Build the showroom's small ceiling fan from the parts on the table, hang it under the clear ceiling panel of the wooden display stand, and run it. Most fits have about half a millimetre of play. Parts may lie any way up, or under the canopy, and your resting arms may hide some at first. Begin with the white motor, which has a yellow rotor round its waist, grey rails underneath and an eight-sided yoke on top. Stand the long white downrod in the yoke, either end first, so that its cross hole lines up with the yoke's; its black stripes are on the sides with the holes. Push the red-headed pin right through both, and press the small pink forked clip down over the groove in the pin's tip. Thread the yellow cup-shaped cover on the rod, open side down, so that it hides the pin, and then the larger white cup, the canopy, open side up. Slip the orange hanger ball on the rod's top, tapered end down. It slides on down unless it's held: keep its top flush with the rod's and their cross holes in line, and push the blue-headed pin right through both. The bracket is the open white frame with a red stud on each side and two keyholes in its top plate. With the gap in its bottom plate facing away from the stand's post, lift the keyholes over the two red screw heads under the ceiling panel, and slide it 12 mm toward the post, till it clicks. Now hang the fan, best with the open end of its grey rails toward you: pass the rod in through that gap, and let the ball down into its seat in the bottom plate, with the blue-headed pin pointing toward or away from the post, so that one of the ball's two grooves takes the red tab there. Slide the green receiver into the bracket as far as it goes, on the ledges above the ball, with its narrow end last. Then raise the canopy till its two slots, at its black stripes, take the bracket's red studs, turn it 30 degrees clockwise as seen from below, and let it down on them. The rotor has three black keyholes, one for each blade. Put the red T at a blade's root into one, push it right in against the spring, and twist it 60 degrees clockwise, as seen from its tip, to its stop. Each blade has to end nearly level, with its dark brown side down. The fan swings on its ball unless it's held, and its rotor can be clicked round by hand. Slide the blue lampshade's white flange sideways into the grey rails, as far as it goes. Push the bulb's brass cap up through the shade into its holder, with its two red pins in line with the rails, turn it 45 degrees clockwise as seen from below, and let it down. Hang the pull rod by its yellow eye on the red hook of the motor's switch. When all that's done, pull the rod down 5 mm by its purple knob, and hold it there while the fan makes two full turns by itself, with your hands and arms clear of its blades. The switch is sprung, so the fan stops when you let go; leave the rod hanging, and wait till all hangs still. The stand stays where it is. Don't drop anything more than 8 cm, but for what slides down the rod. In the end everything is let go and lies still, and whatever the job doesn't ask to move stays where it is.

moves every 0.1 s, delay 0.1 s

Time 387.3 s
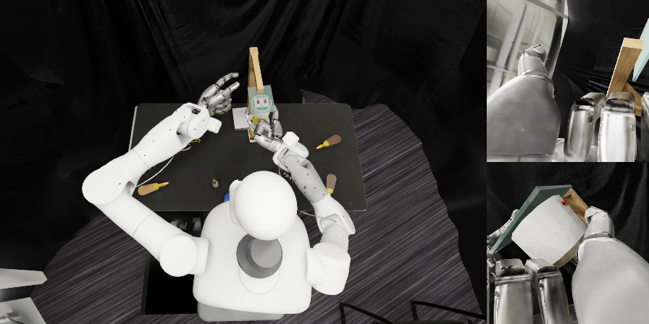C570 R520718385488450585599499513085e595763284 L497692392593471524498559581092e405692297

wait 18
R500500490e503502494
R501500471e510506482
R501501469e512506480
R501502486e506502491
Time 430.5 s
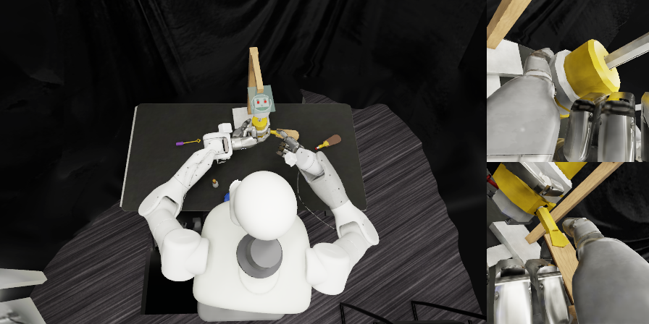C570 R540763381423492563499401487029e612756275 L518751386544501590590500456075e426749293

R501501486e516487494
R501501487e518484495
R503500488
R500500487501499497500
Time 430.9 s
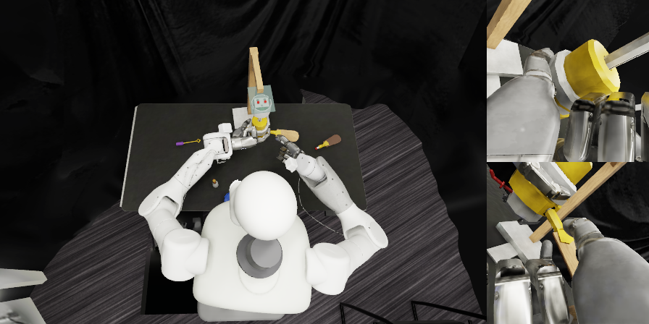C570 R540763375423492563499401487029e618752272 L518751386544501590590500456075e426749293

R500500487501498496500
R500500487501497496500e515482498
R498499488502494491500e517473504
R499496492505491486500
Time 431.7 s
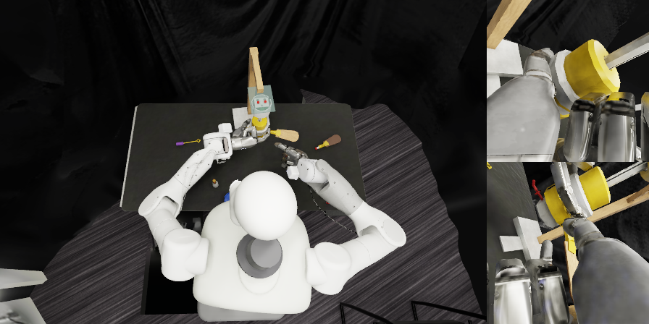C570 R539762365412510545476406474029e626739273 L518751386544501590590500456075e426749293

R500497497506488487500
R499499496505488487500
R499499496505488487500
R500497498506488487500
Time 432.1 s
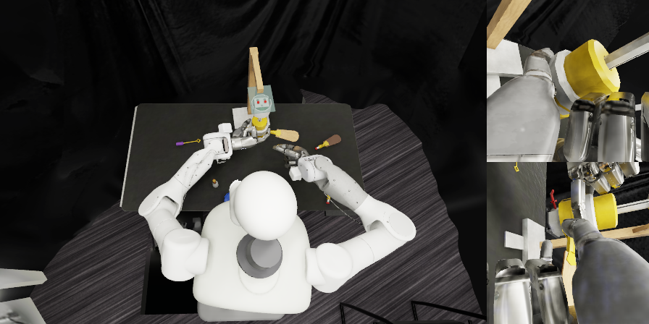C570 R539762363408525529464415460027e629728277 L518751386544501590590500456075e426749293

R500498498506488488494
R500499499506488488494
R500500499506488488500
R500499499506488488500
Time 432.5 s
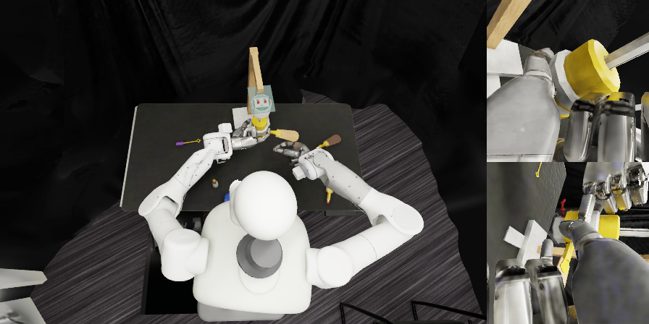C570 R539762363410540515458427445021e629718281 L518751386544501590590500456075e426749293

R500500499506487488500
R500500500507487489500
R500501500507488489494
R501501500507487488494e496480509
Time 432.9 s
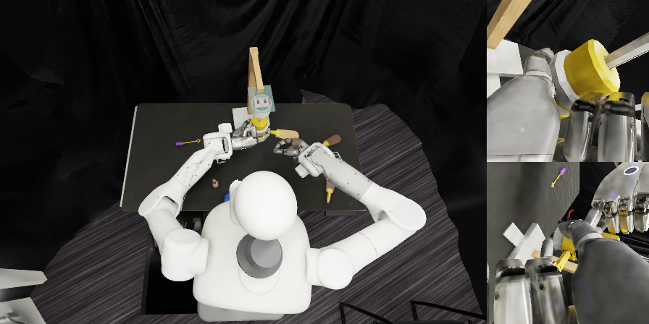C570 R539761363416555503459441430019e628712284 L518751386544501590590500456075e426749293

R501501501507487488500e495476510
R500499502507488489500
R500501501507488489500
R500502501507487489500
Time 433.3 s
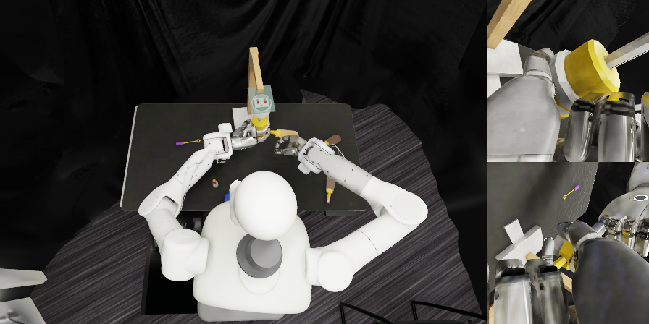C570 R539762363428569495465457417015e626705288 L518751386544501590590500456075e426749293

R500502502507487489496e492480509
R500502502508488489500e491477509
R500501502509488489500
R501502502508488489500
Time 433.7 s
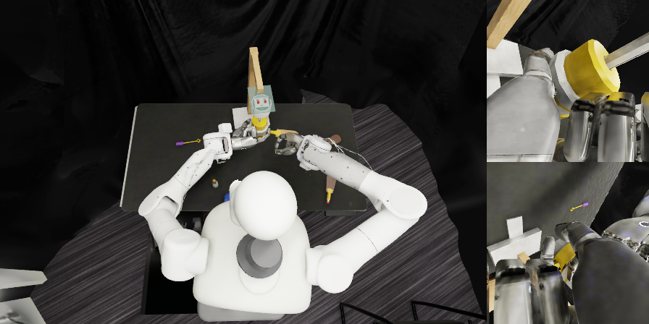C570 R539763364442581491476473407010e623698291 L518751386544501590590500456075e426749293

R501503503508488488500
R500503503509488488500e490484507
R499502503509489489500e490482507
R500502503509490489500
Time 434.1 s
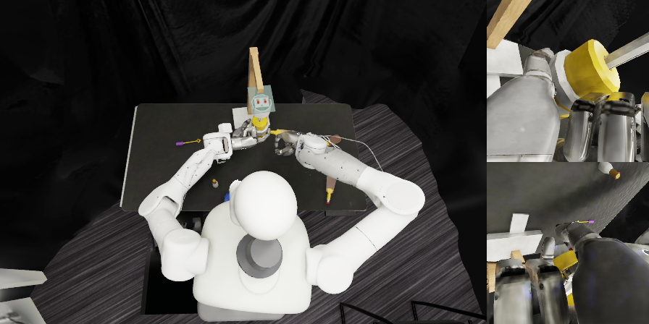C570 R540764366458591493491489401010e619694293 L518751386544501590590500456075e426749293

R500502501505494493500
R499501502504495494491
R500502503507492491491
R500502502506494493500
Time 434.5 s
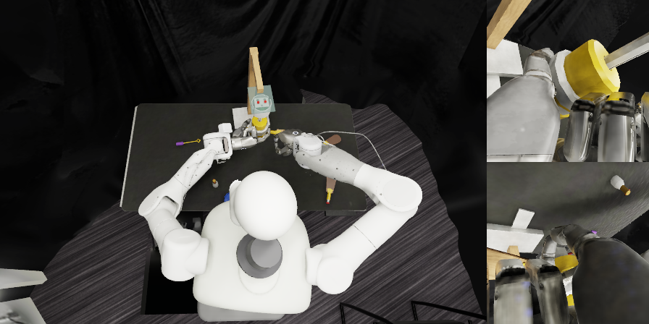C570 R539764367471596499502499400000e617690295 L518751386544501590590500456075e426749293

R499502501505495493500e490488505
R499503502507493490500e488485506
R498501502506494492500
R499502502506495492500
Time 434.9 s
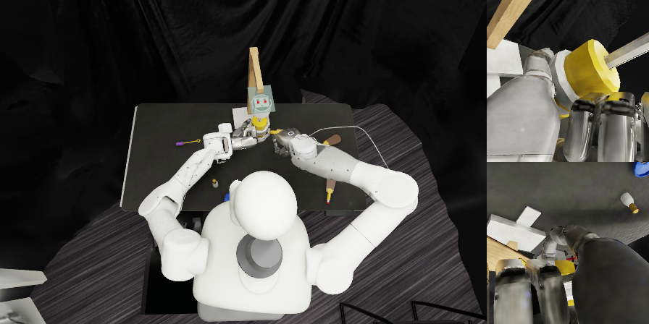C570 R539765367482598506512508401000e613686297 L518751386544501590590500456075e426749293

R499503503507494490500
R499502502506495491500
R499502502505497492500
R498502502505497493500e486488505
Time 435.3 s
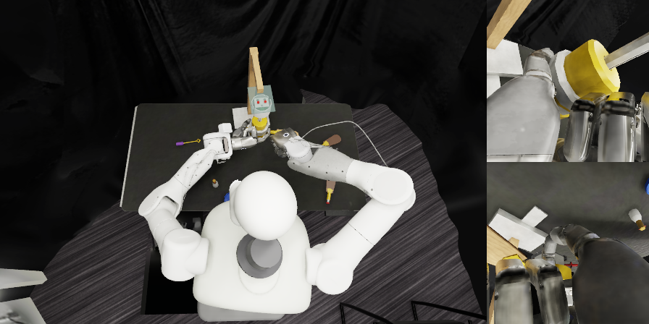C570 R538766368495599514521515403000e609683299 L518751386544501590590500456075e426749293

R499501501503498496500e490490503
hold
hold
hold
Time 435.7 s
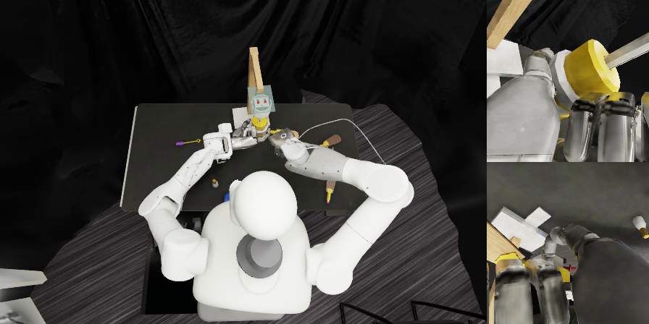C570 R538767369499598517524517404000e606681300 L517751386544501590590500456075e426749293

R504499505500498500500
R508500509500496500500
R506500506
R505500506500498500500
R507500510500496500500
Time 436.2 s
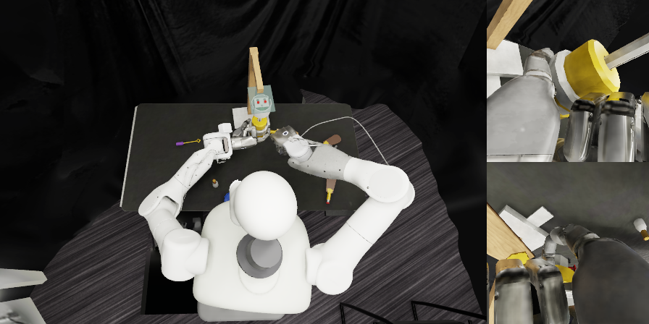C570 R540766372499598518528517405000e607681300 L517751386544501590590500456075e426749293

R505500507500497500500
R505500507500497500500
R507501510500496500500
R505501506
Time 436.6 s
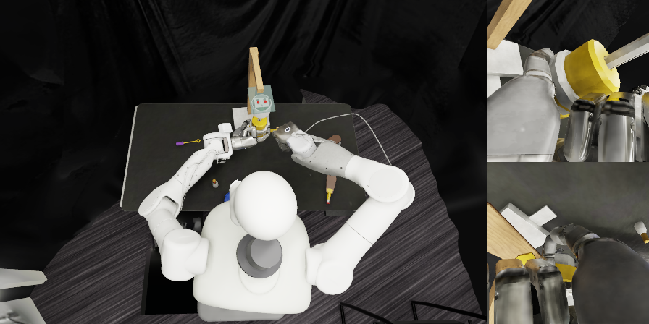C570 R543766376498598518533517407000e607681300 L517751386544501590590500456075e426749293

R503500507500497500500
R504500511500495500500
R503500507
R502500508500498501500
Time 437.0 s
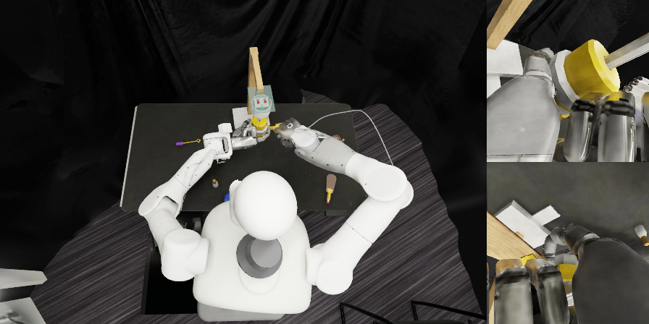C570 R544766379497598518537517409000e607682301 L517751386544501590590500456075e426749293

R503500512500496501500
R502501507500497500500
R501501508500497500500
R501500512500496500500
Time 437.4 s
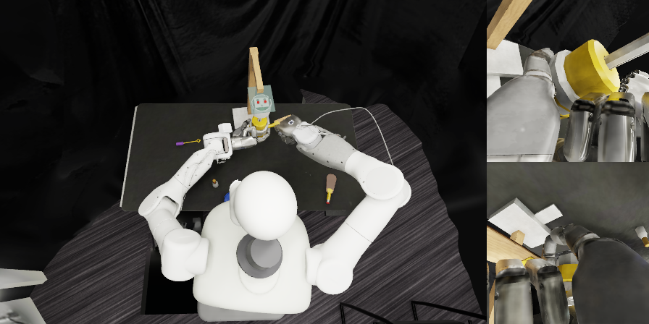C570 R545767383496598517541518411000e606684302 L517751386544501590590500456075e426749293

R500500508
R500500508500497500500
R500500511500495500500
R500500508500497500500
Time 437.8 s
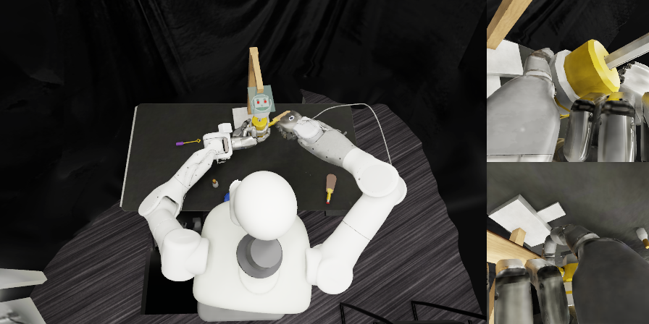C570 R546766388495598517546518413000e603685304 L517751386544501590590500456075e426749293

R499500507500497500500
R499500509500496500500
R499501509
R498501508500497500500
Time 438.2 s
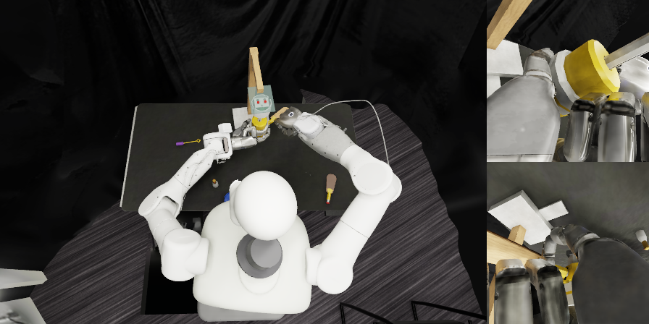C570 R546766392494598517550518415000e601687306 L517751386544501590590500456075e426749293

R497500507500497500500
R497500507500498500500
R498500506500497500500
R499500503
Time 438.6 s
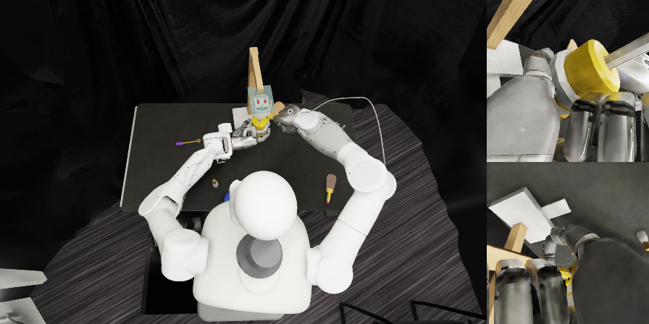C570 R545766395494598517553518417000e599688308 L517751386544501590590500456075e426749293

R498500503
R498500504500499500500
R498501504500498500500
R498501504
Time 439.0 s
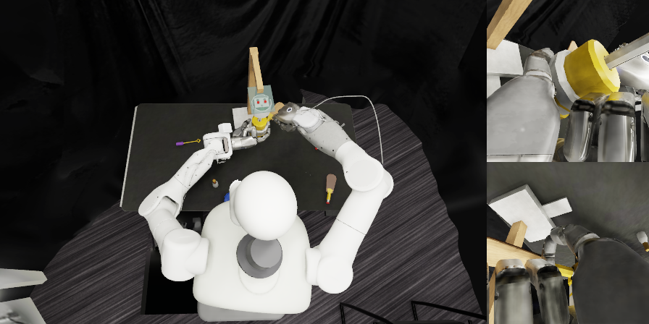C570 R544766397494598517555518418000e597689309 L517751386544501590590500456075e426749293

R498500503500498500500
R499500503
R500500500
R500500497500501501500
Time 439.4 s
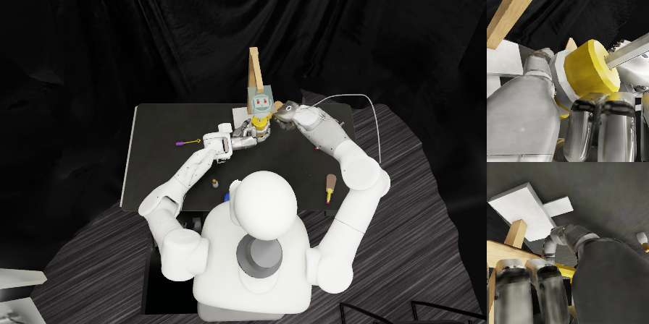C570 R543767398493598517556518419000e596690310 L517751386544501590590500456075e426749293

R501500496
R502500496500501500500
R502500497500502500500
R501500497
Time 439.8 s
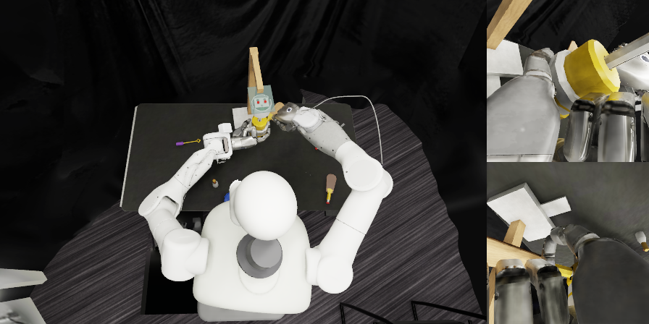C570 R544767396493598517555518418000e597690309 L517751386544501590590500456075e426749293

R501500496500502500500
R502500497
R501500499
R500500500
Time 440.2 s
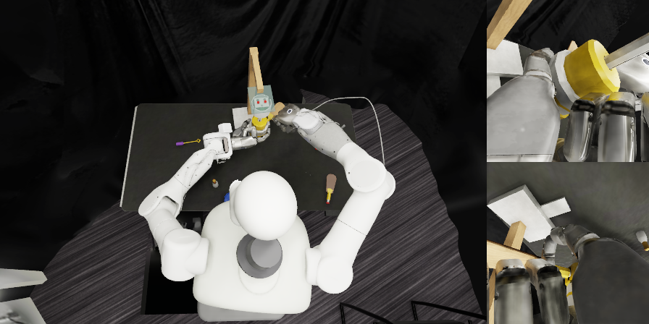C570 R544767395493598517553518417000e598689308 L517751386544501590590500456075e426749293

hold
hold
L500500500500500500523
L500500500500500500523
L500499500500500500517
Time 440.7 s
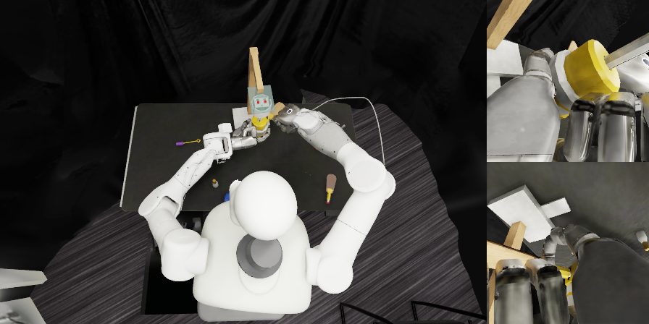C570 R544767395493598517553518417000e598689308 L517751386544501590590500456082e426749293

hold
hold
hold
hold
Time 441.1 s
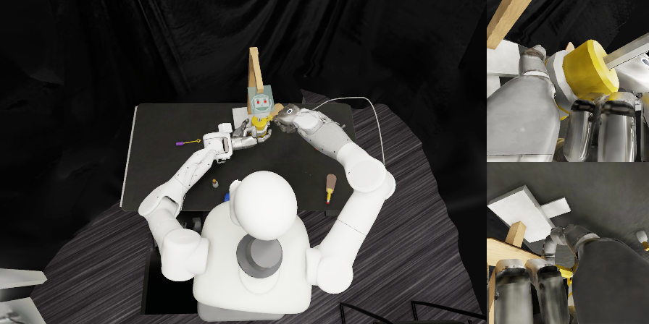C570 R544767395493598517553518417000e598689308 L518751386544501590590500456092e425749293

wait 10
L495496492e492499494
L487488476e479497484
L486489474e478497482
L493497488e490498491
L498501498
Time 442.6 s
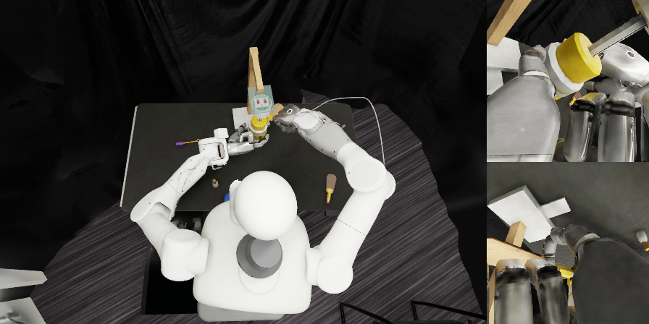C570 R544767395493598517553518417000e598689308 L514746378544501590590500456092e420748288

hold
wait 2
R500494500
R500488500
R500486500
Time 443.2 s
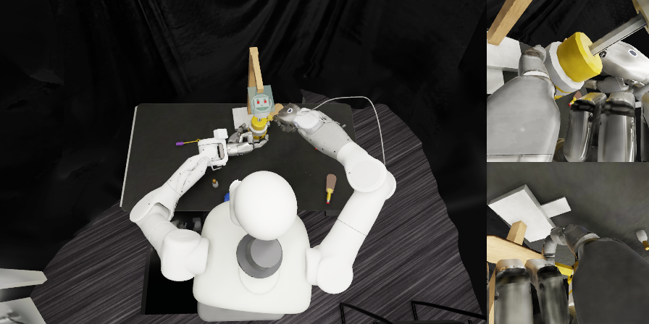C570 R544765395493598517553518417000e599688308 L514746378544501590590500456092e419748288

R500486500
R500487500
R500488500
R500487500
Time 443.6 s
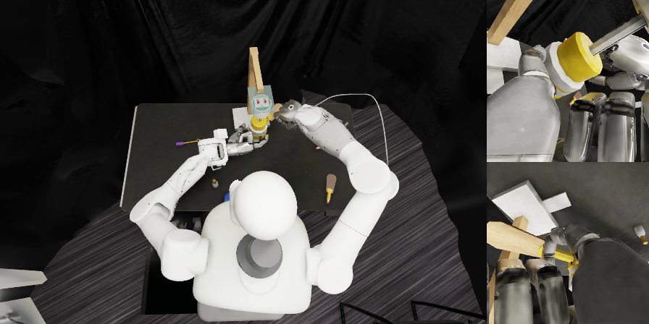C570 R544759395493598517553518417000e599685307 L514746378544501590590500456092e419748288

R500486499
R500486499
R500488500
R499489500500499500537
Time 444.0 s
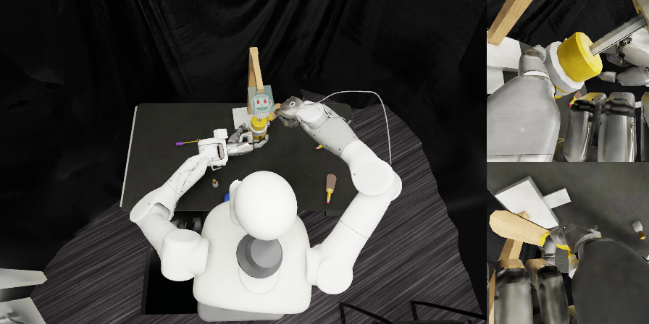C570 R544753395493598517553518417000e599682305 L514746378544501590590500456092e419748288

R499488500500499500537
R500493500500500500520
hold
hold
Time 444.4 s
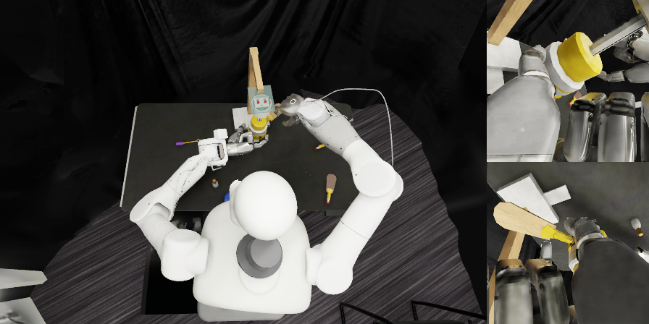C570 R544749395493598517553518417033e600681305 L514746378544501590590500456092e419748288

hold
R503504501500500499500e500502501
R512514503501502496500e503507502
R524526506502504493500e506514503
R534538508502504490500e508521504
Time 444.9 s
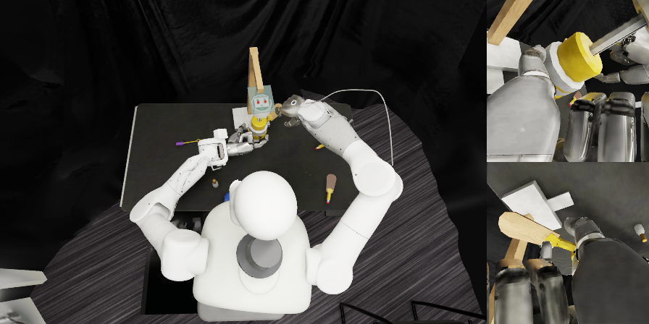C570 R548754397498598519553517417033e600684305 L514746378544501590590500456092e419748288

R543546509503505488500e509527504
R550552507504506486500e511530502
R555555503504505484500e512532500
R557555499504504483500e512533498
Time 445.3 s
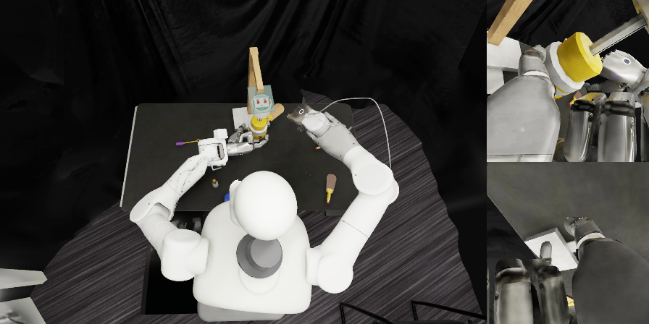C570 R568774400519595524549512414033e605695306 L514746378544501590590500456092e419748288

R557553495505504482500e512533496
R555550491505503483500e511532494
R550544489504501484500e510529493
R543536488503500485500e508525492
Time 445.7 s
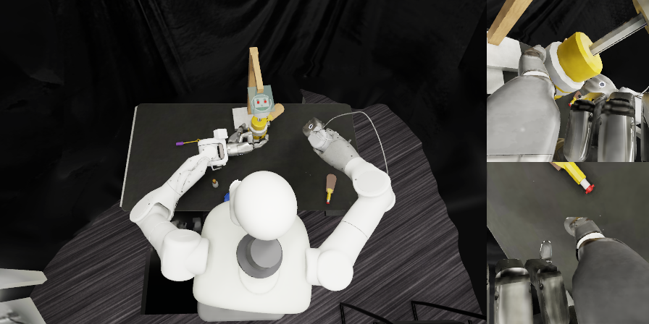C570 R592797399545584530548506412033e610709304 L514746378544501590590500456092e419748288

R535529488503500488500e507520493
R526521490502500492500e505514494
R514512494501500495500e503508496
R504504498e501503498
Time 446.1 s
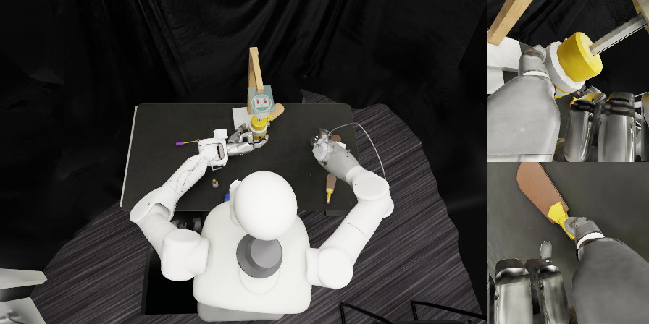C570 R605808395558575533548502412033e612717302 L514746378544501590590500456092e419748288

hold
hold
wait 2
R500506500
R500512499
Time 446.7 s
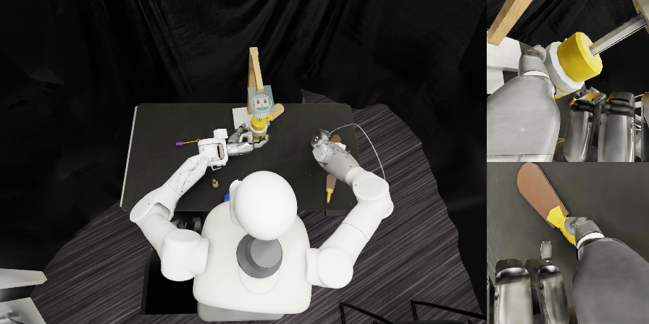C570 R606809394559574534548502412033e612718302 L514746378544501590590500456092e419748288

R498512499
R499510500
R499510500e492500507
R499508500500499501492e492497507
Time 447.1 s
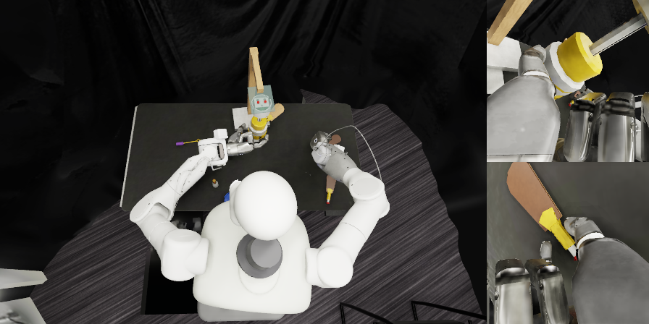C570 R606814394559574533548502412033e610720303 L514746378544501590590500456092e419748288

R498503502500499501492
R499504500500500500488
R499504500500500500491
R499502500500500500480
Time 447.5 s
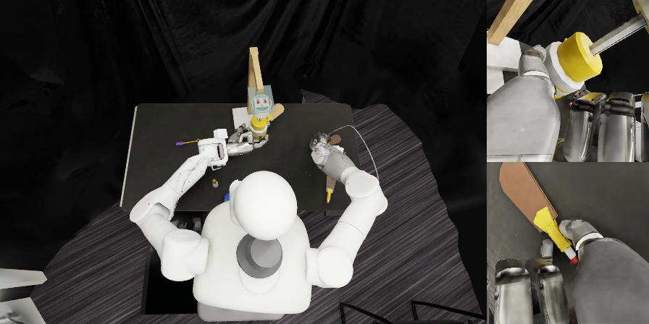C570 R606816394558574534548502412020e608720304 L514746378544501590590500456092e419748288

R499501500500500500483
R500500500500500500491
R500500500500500500491
R500500500500500500491
R500494500
R500488500
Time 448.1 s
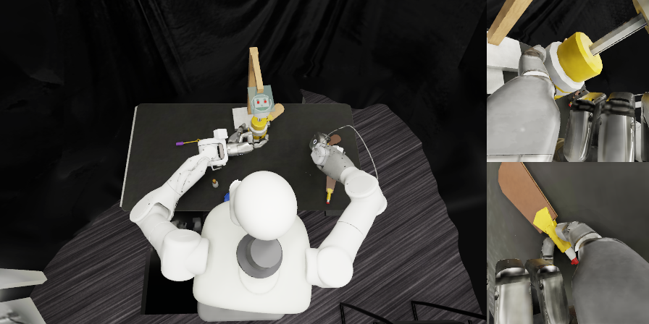C570 R606816394558574534548502413012e608720304 L514746378544501590590500456092e419748288

R501486500
R501487500
R501487500
R500487500e501486501
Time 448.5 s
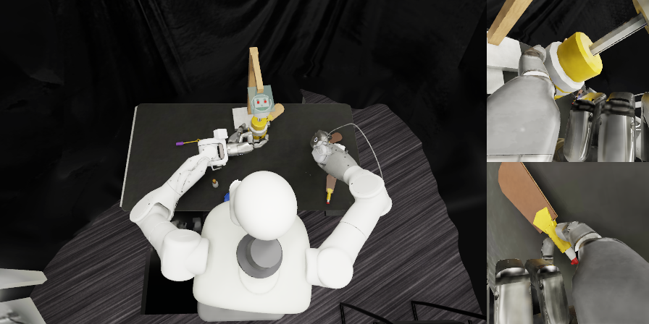C570 R606810394558574534548502412012e610716304 L514746378544501590590500456092e419748288

R500493500e499490502
R499498501
hold
hold
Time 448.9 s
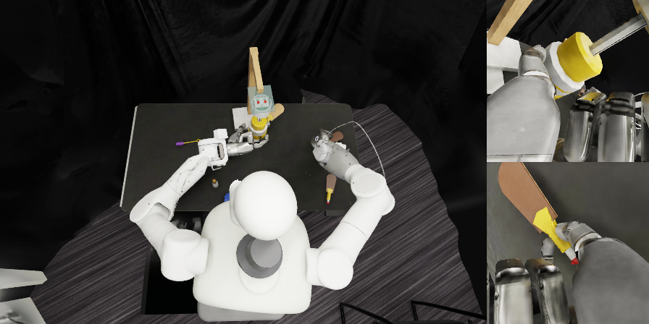C570 R606808394559574534548502412012e611713304 L514746378544501590590500456092e419748288

R494499498499501503491e502498499
R476496492496503511491e504495497
R453489486492506520491e508491494
R434479480490507526491e510489492
R422467475488504530491e511487490
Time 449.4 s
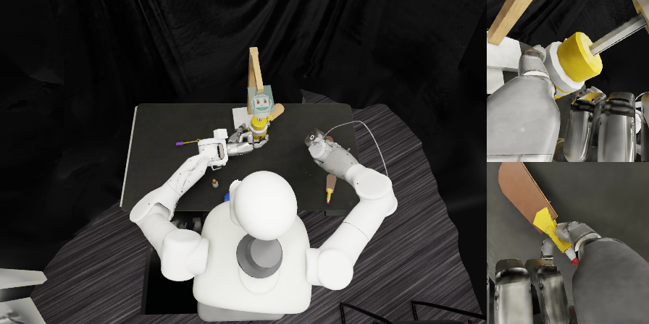C570 R590804389542588523542504409012e613711302 L514746378544501590590500456092e419748288

R418457471487501530491e511487489
R425452470489498526491e510488490
R442457473491496520491e508491492
R466472483494497512491e505495495
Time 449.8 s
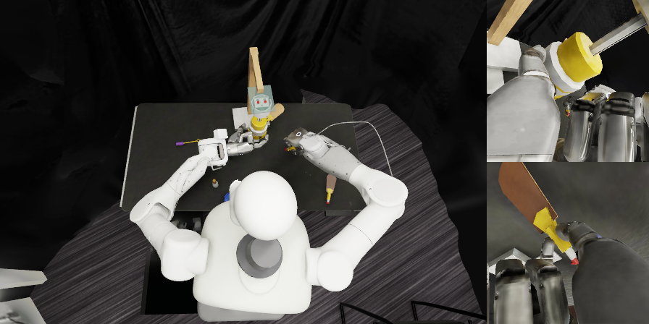C570 R557786375502600504540503409012e617706298 L514746378544501590590500456092e419748288

R489490493498499504491e502498498
R499499498
hold
hold
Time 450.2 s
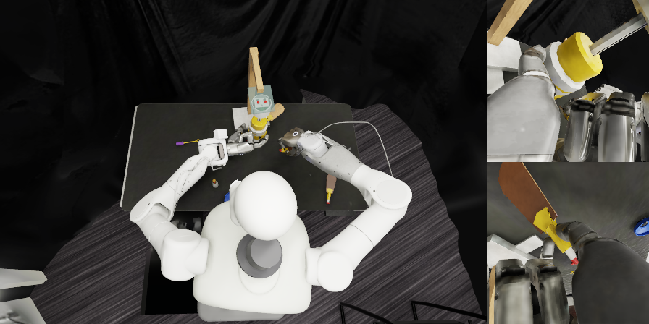C570 R552782372495600500542503409012e618705297 L514746378544501590590500456092e419748288

hold
R496502497498500502491e500503500
R485508489493499507491e499511502
R471514478486499513491e497521504
R459515468480499519491e495530504
R452512462476498525491e494537502
